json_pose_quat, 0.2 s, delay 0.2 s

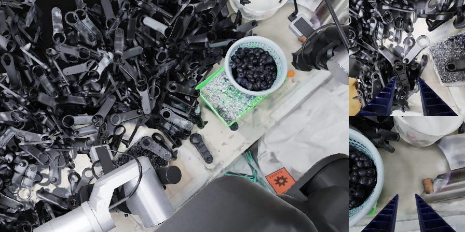R 275 -567 84, 50 -14 -85, 1 -99 17, 35. L 332 97 97, 41 36 -84, -35 -79 -51, 44. Camera 136 -3 1121, 20 -17 -96, -65 -76 0
{"right": {"position": [0.275, -0.567, 0.084], "rotation": [0.082, 0.962, 0.026, 0.257], "gripper": 0.035}, "left": {"position": [0.332, 0.097, 0.097], "rotation": [0.233, -0.931, 0.231, -0.161], "gripper": 0.044}}

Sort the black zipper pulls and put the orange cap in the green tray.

{"right": {"position": [0.245, -0.549, 0.061], "rotation": [-0.015, 0.973, 0.107, 0.204], "gripper": 0.034}, "left": {"position": [0.337, 0.117, 0.093], "rotation": [0.300, -0.933, 0.104, -0.171], "gripper": 0.045}}
